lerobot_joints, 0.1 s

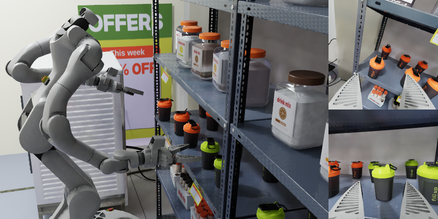R joints -100 -23 0 -102 21 35 -5, 400 -321 94, 100 0 -7, 0 -100 -3, 113. L joints 127 -17 -9 -163 -16 23 -13, 329 264 207, 92 1 -40, 13 -95 29, 118. Camera -292 -1707 862, 35 87 -34, 93 -37 0
{"right_j1.pos": -99.9, "right_j2.pos": -22.9, "right_j3.pos": -0.2, "right_j4.pos": -101.9, "right_j5.pos": 20.9, "right_j6.pos": 35.1, "right_j7.pos": -4.9, "right_grip.pos": 94, "left_j1.pos": 126.5, "left_j2.pos": -16.7, "left_j3.pos": -9.2, "left_j4.pos": -163.2, "left_j5.pos": -16.4, "left_j6.pos": 23.4, "left_j7.pos": -12.8, "left_grip.pos": 99}

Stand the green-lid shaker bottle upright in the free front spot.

{"done": true}
